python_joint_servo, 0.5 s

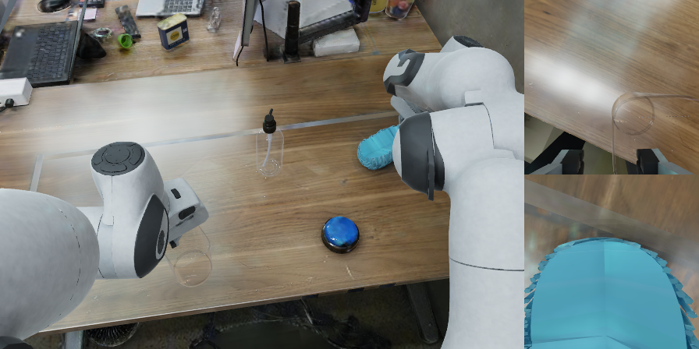R joints -5 54 -19 -83 30 124 80, 656 -465 38, -6 18 -98, -95 -31 0, 63. L joints 6 -9 -21 -160 -7 151 12, 371 163 158, 1 0 -100, 43 -90 0, 37. Camera 5 27 880, 57 -9 -82, -15 -99 0
right.servo_j([-0.088, 0.935, -0.333, -1.448, 0.519, 2.170, 1.399])
right.gripper.move(0.063)
left.servo_j([0.104, -0.165, -0.365, -2.785, -0.124, 2.630, 0.201])
left.gripper.move(0.037)

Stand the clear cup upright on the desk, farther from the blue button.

right.servo_j([-0.089, 0.936, -0.332, -1.446, 0.520, 2.168, 1.399])
right.gripper.move(0.078)
left.servo_j([0.126, -0.088, -0.385, -2.788, -0.083, 2.710, 0.158])
left.gripper.move(0.039)
